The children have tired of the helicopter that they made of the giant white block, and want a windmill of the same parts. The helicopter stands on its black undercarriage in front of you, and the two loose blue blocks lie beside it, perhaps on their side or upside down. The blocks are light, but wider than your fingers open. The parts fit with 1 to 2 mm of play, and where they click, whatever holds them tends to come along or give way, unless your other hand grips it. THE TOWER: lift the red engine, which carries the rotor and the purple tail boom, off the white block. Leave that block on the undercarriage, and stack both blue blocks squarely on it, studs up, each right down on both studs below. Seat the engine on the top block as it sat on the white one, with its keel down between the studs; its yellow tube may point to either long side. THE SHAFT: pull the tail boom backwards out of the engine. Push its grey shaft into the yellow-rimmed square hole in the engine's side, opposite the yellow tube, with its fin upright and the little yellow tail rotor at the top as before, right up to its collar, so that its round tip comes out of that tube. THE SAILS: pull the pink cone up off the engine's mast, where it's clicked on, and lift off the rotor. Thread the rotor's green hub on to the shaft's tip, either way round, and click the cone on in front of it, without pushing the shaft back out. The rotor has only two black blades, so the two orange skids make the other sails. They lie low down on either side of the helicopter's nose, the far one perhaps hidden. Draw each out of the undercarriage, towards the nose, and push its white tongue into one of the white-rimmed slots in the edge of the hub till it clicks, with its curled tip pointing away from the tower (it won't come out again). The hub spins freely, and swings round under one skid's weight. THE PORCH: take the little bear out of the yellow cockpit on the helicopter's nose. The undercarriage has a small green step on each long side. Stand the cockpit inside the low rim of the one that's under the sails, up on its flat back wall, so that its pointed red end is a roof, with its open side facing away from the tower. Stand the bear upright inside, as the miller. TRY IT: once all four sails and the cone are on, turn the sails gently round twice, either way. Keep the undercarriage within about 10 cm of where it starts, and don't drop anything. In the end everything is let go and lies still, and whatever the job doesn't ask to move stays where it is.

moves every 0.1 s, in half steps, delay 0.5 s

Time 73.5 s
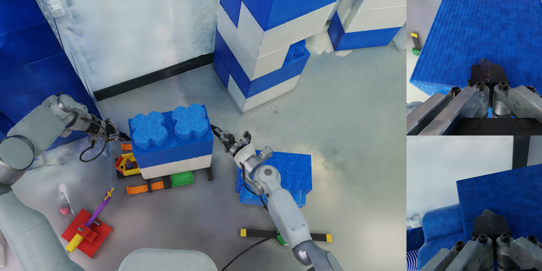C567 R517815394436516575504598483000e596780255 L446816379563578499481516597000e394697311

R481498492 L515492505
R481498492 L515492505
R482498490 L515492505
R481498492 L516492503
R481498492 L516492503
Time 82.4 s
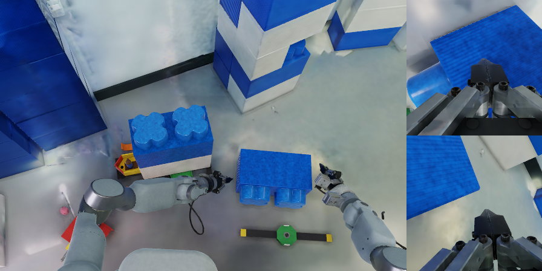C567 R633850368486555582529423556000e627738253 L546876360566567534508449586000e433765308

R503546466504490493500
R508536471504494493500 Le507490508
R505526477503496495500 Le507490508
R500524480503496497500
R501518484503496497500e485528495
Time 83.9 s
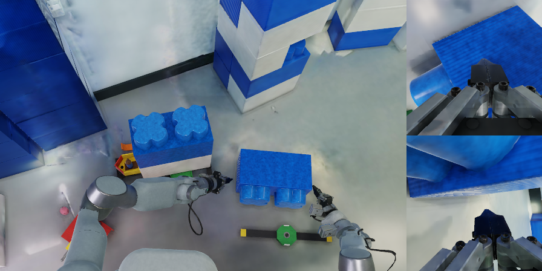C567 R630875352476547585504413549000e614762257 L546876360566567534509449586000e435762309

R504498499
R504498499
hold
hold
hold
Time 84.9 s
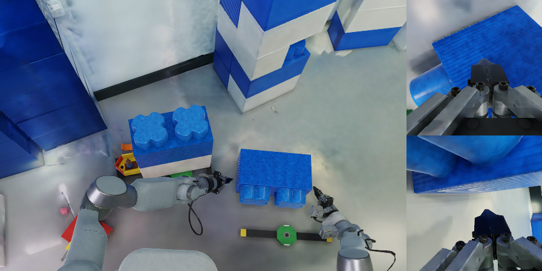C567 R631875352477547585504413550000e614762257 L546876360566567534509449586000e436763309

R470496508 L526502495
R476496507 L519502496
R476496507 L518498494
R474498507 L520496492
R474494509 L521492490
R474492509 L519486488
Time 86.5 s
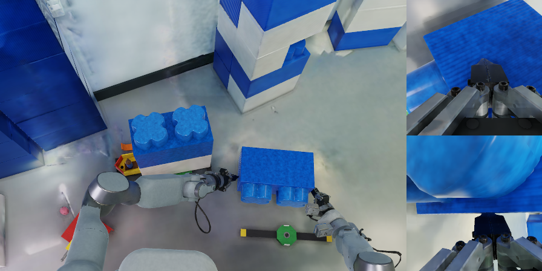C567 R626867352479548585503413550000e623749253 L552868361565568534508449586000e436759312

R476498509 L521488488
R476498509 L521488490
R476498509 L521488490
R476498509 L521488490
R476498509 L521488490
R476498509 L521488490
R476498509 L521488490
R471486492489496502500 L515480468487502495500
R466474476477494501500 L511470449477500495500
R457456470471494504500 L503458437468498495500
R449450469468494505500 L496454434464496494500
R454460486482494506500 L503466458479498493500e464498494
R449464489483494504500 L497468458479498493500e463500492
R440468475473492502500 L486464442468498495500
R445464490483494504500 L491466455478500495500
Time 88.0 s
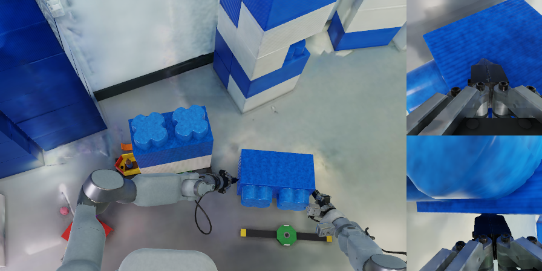C567 R623863345478564574501425566000e628738248 L549865352564573523506466594000e430757313

R441464498485496505500 L489466465481498494500
R430468481474494505500 L476466448471496494500
R432466491481492504500 L480470459477498495500
R431468497483494504500 L479470463479498493500
R426474484477494503500 L473468453473498494500
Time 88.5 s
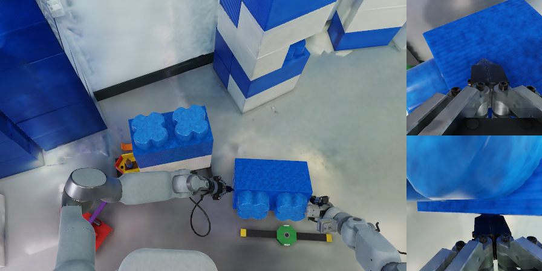C567 R617857338477578558499440580000e632725242 L543860342565576510502486599000e420754312

R422474489480492506500 L472472459477498495500
R424474494481494504500 L473472465479498493500
R419480487477494503500 L466472458475498493500
R414480492480492506500 L465476464477498495500
R416482492480492506500 L465478464477498495500
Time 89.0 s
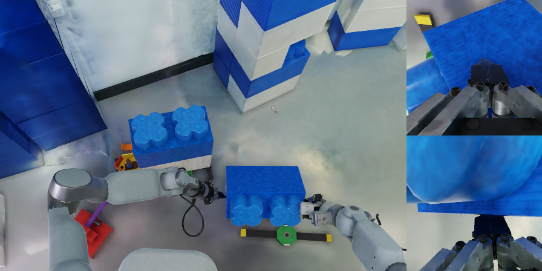C567 R606853331476589538496460592000e633721241 L532857332565576495498509600000e410751310

R413486487476492505500 L462478459475498495500
R410486491478492506500e491532533 L458482466477496495500
R408488492479494504500e488538536 L459486462475496495500
R405494486476494505500 L456486458473498494500
R405496484478492508500 L454490466477498495500
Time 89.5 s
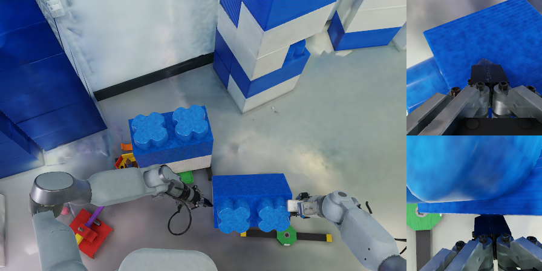C567 R595851325476595520494478597000e633723244 L521855323567572482496528596000e401749306

R407496486478492506500 L457490472477496495500
R407498486476494505500 L458488468475496495500
R405500486476494505500 L455492472477496495500e478508477
R408504482474494505500 L457492472475496493500e482510478
R408506482474494505500 L456492476475494493500
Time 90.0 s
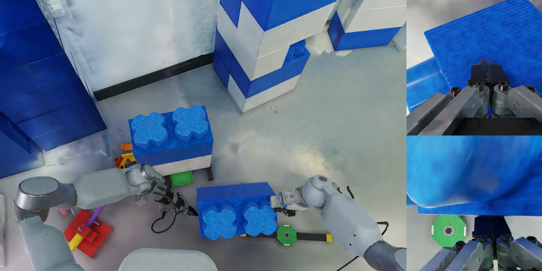C567 R579851321476597498491500600000e629730254 L505854315568566469493549587000e393748302

R412506483476494505500 L459494483477494495500
R410510483474494507500e450546563 L458498479477496495500
R408512480472494506500e441546567 L456498476475494493500
R410512483474494505500 L457500481477494495500
R420516483478496506500 L467506485478494495500
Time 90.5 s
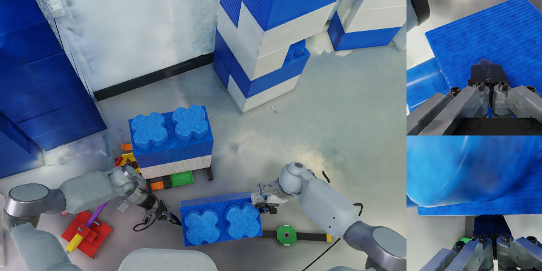C567 R562854316478594474488524596000e621739269 L488856306570556456490569572000e387749297

R431518487480498506500 L479508491483496494500
R440518485483498504500 L488510491485496493500
R454510488489496504500e465502538 L500502498491498494500
R461508490493498505500e475494531 L508504502495498495500
R468510495495498505500 L516504503497498493500
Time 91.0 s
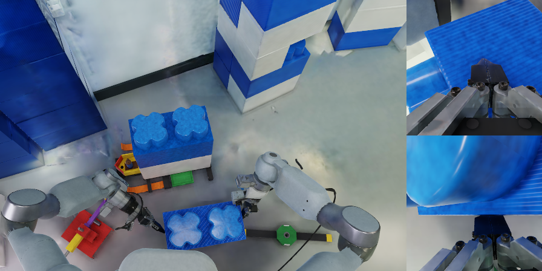C567 R548859313479588456485541590000e611746282 L475858300572547449488581557000e386751294

R468510495495498505500 L516506501497498493500
R469508493495498505500 L516502503
R471504492497498505500 L518498504
R473506492497500505500e486492517 L520500504
R473510490497500505500e486490519 L522502505
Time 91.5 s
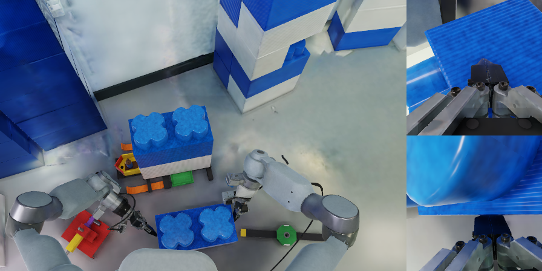C567 R542864311480584449484549586000e602749289 L469863298573542446488585551000e389755294

R477508493 L523502505
R477504495 L523496505
R476500497 L523490505
R477498495 L523490505
R477496495 L523490505
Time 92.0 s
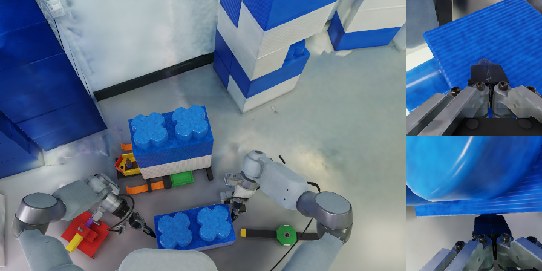C567 R541867311480583448484550585000e599750292 L468867297573542446488586550000e391758294

R477496495 L523490505
R477496495 L523490505
R477496495 L523490505
R477496495 L523490505
R477496495 L523490505
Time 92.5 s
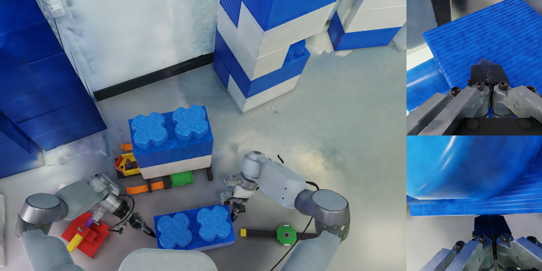C567 R541868311480583448484550585000e598750293 L468867297573541446488586550000e393759294

R477496495 L523490505
R477496495 L523490505
R477496495 L523490505
R477496495 L523490505
R477496495 L523490505
R484496497 L518492504
R490498498 L510494502
R496500499 L503496503
R502500498 L498498502
R514500501e505484505 L486498499
R524500503e507480506 L477500495
R537494510 L467494493
R534488512 L465490492
R528486510 L469488491
R523488509 L477488491
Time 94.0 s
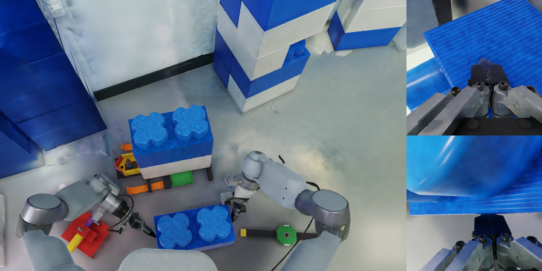C567 R541868310477582447482550585000e599749293 L468867297574540446490586550000e392759293

R511492506511500504500 L489492494510500500500e476472499
R503496505523502509500e547468471 L498496498522500501500e460460494
R494492499530500515500e561466454 L503492495531500500500
R491490496533498515500 L508490491535500499500
R487488493533500517500 L510486492537498498500
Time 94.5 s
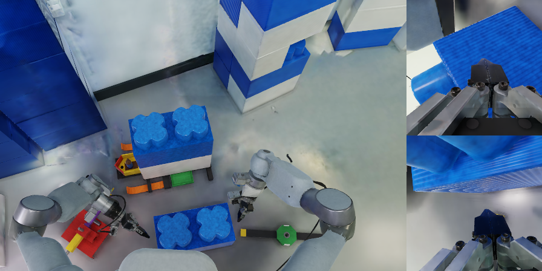C567 R549867312478583448483549586000e604745290 L460865297575541448490585552000e386755291

R486488491531500517500 L515484495538498496500
R487490493533500517500 L513486495537498498500
R487492493533500517500 L513488495537498500500
R488492489531500517500 L512486492537498498500
R488492491531500517500 L512486492535498497500
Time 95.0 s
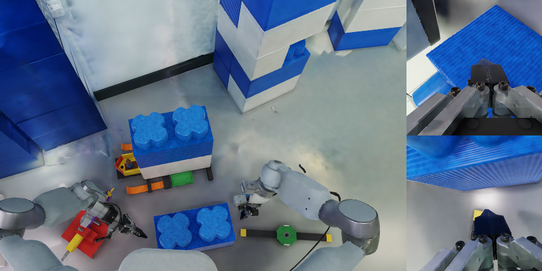C567 R550866314468590471480524595000e614739281 L459866297574555462487567573000e377747286

R490492492533500517500 L509490488535498499500
R491494492533502515500 L509492488535498499500
R495496487528502514500 L509492486535498499500
R493496486522500513500e511502457 L509494488535498501500
R496500491511500506500e505506475 L509492488531498500500
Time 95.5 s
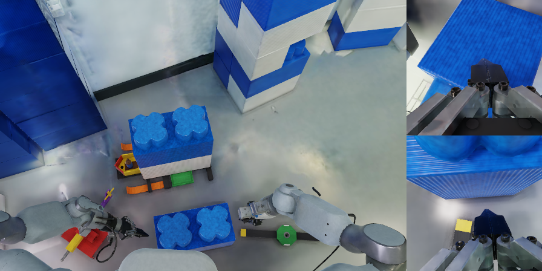C567 R548865314455589499479490597000e625735265 L461864298575565486484538591000e368739277

R497500497 L507492487527498500500
R497496505 L504496489515500499500
R497496503 L503500488
R497498503
hold
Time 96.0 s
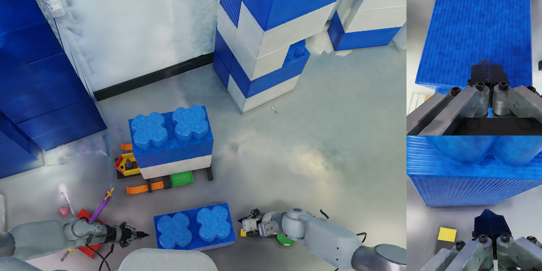C567 R547864312446582519482467593000e629734255 L462862299574566512482503598000e363736269

hold
hold
hold
hold
hold
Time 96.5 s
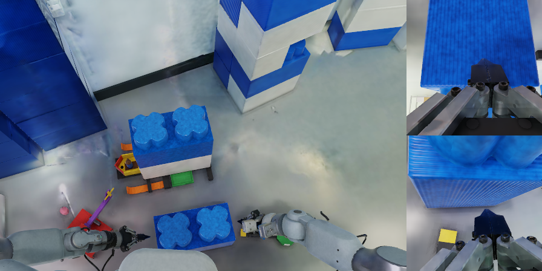C567 R547863313446582519482466592000e629734254 L462862297574565514482499598000e362736268

R486500499 L514500501
R472500496 L528502502
R463498492 L538498502
R463498492 L538496504
R471498492 L529496506
R475498493 L523496505
R479498493 L522494505
R475496491 L523492505
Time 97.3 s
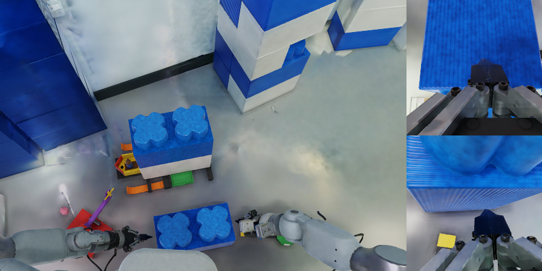C567 R542863313446582520482466592000e628735255 L467863297574566514482499598000e363738269

R475490491 L522486503
R476486489499496504500 L522480503
R476474489499496504500 L520468502
R475462491501496506500 L520456504
R475450495501496506500 L521446507
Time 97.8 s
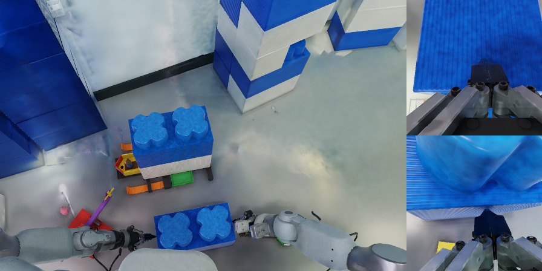C567 R541864313448583521483466592000e628736255 L469864298573567514482499598000e364738270

R475444495501496506500 L521438507
R474458498 L521454507
R474478496 L522472505
R475488493 L522482503
R475488491 L522482503
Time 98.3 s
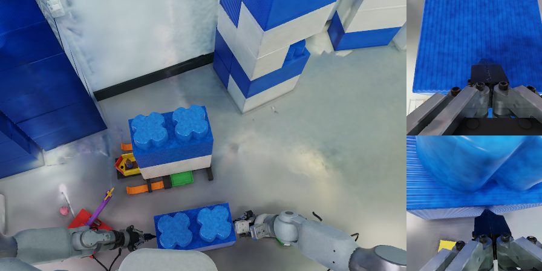C567 R541860312448583520482466592000e629734254 L468860298573567514482499598000e363737269

R475488491 L520482502
R475488491 L520482504
R473488492 L520484504
R475488493 L520484504
R475488493 L520484504
R475488493 L520484504
R475488493 L520484504
R475488493 L520484504
R475488493 L520484504
R477456495 L515452505
R480426498 L511420506
R479398510 L513392515
R481390514 L515384517
R477384522 L514380521
R476386524 L513380525
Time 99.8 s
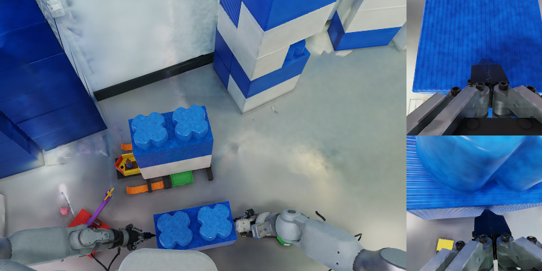C567 R541854312447583520482466592000e630730251 L468854297573567514482500598000e360731265

R476386527 L510382531503500497500
R475388529 L509382533
R472388535 L508384537
R474390537503496503500 L508386541
R471392539503494503500e498508510 L505386544505500497500
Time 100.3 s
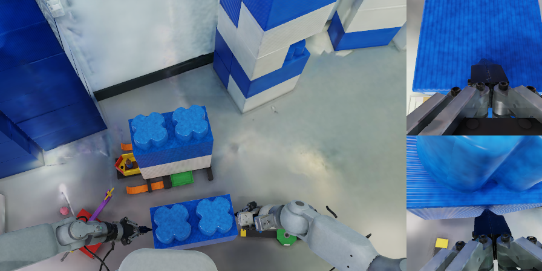C567 R540830315447582520483467593000e633722245 L467830301573567514481500598000e356719254

R471394541501494504500e496512518 L504388546
R468398544501496504500 L502392547505502497500
R469400547 L503392552505502495500
R467400550503496505500 L500394555503502495500
R464402552503494505500 L498398559
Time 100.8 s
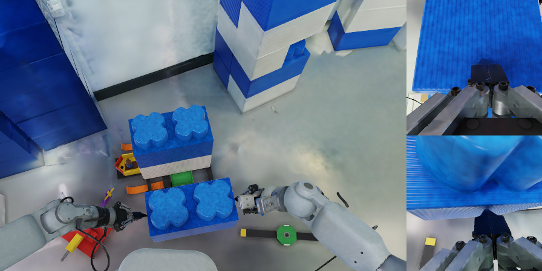C567 R537803326447582520482467592000e633718244 L465803311572568515480500598000e354712242

R463406556501494504500 L497400563
R463408559501496504500 L496402565
R462412561e473510578 L495406569
R462414561502494502500e469508579 L495408571
R461420567501494504500 L494414574
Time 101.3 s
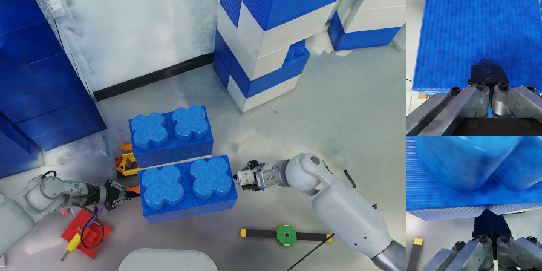C567 R534781339447582520482466592000e631720255 L461780324572567515479501598000e354711241

R460422571501496504500 L493416578
R461436565 L495432572
R461448557502494502500 L494444566e512518556
R465460548500494502500 L496454554e514520550
R465470550e466470552 L498462559
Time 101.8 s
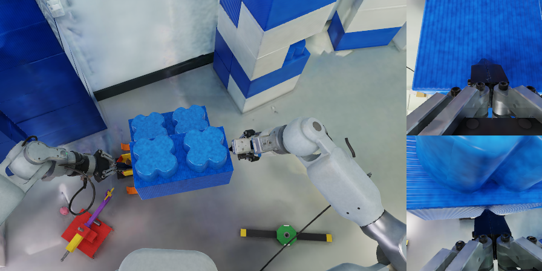C567 R529764355446582520482466592000e625720271 L457763340572567515479500598000e355713250

R463476556e462468551 L497472563
R466480552 L498474559
R464492552 L498484559
R465502548 L498494557
R467506540 L500500549
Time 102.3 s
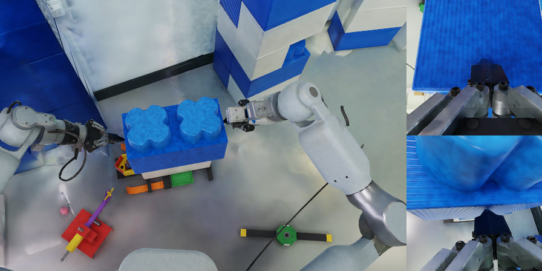C567 R524753374446582520482465592000e615717287 L452752358572567516479500598000e358715264

R471502529e475478523 L505498534
R473504519e482476517 L507502524
R477504513 L509504516
R476506509 L509506514
R476504507 L510504510
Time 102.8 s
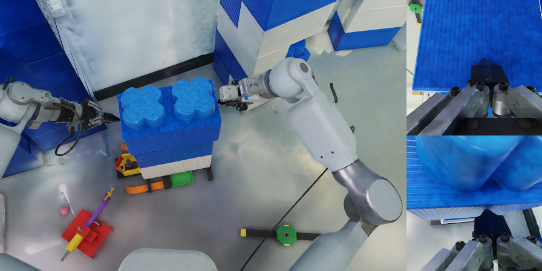C567 R520753387446582520482466592000e608713296 L448752372573567516479499598000e361716274

R478504506 L513502507e504490511
R479504504e490486508 L513502507e504490509
R479504504e490482506 L512500509
R479502504 L512498509
R480498500 L512496503
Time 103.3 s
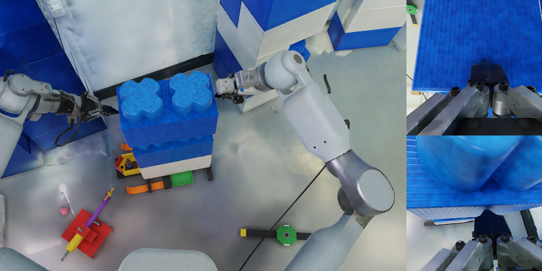C567 R519755392446582520482466592000e604711300 L446754378573567516479499598000e364717279

R480494496 L513494497
R481494494 L515494495
R481494492 L515494495
R481494492 L515494495
R481492492 L515494495
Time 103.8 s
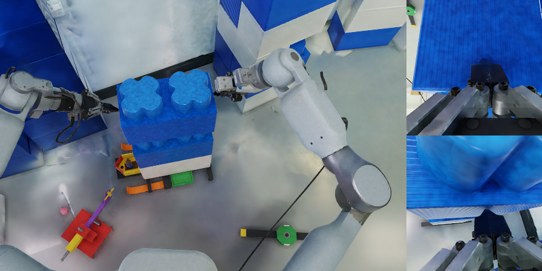C567 R518758395446582520482466592000e602709301 L446756380573566516479499598000e365716281

R481492492 L515494495
R481494492 L515494495
R480494489 L513494495
R480492489 L513494495
R482492490 L513494495
R481494492 L516494493
R481494492 L516494493
R482494490 L516494493
R482500490 L514502491500502498500
R480506489498494502500 L515512489
R480516488498494500500 L515520487499500496500
R482522490498494500500 L517524487
R482530490498494500500 L517528485
R482534490e495500503 L517530487499504496500
R482540490e498502502 L516534491
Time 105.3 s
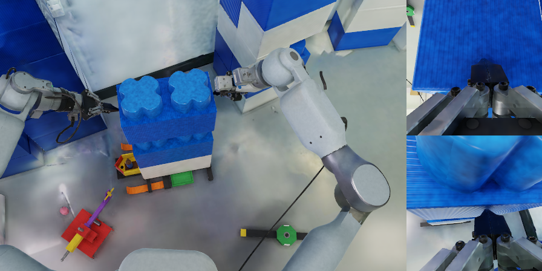C567 R518758395446582519481466592000e602710302 L445758380573567517478499598000e364716280

R482538488 L516534493
R482526488 L515524495
R484522488 L515518495
R484518490 L517514498
R484520490 L517514496
